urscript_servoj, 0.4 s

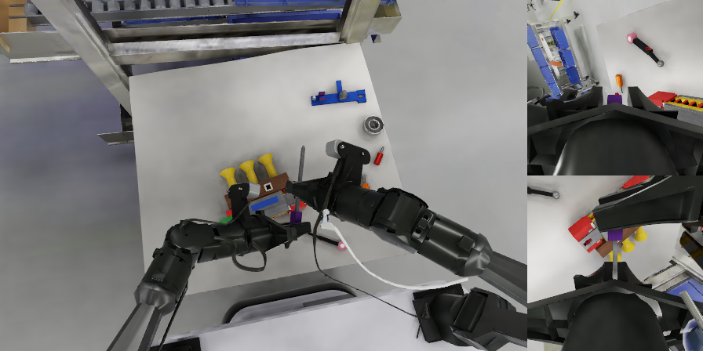R joints 43 87 -66 -3 36 67, 294 -20 132, 46 40 -79, 21 81 54, 6. L joints -25 87 -46 -78 52 38, 225 4 116, 3 -87 -50, 22 49 -84, 29. Camera 161 84 750, 27 -6 -96, -19 -98 1
servoj([0.7470, 1.5164, -1.1490, -0.0579, 0.6290, 1.1781]) # right
rq_move(238) # right
servoj([-0.4439, 1.5264, -0.8098, -1.3556, 0.9017, 0.6597]) # left
rq_move(168) # left

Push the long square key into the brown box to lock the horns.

rq_move(255) # right
servoj([-0.4476, 1.5301, -0.8242, -1.3446, 0.8938, 0.6618]) # left
rq_move(182) # left
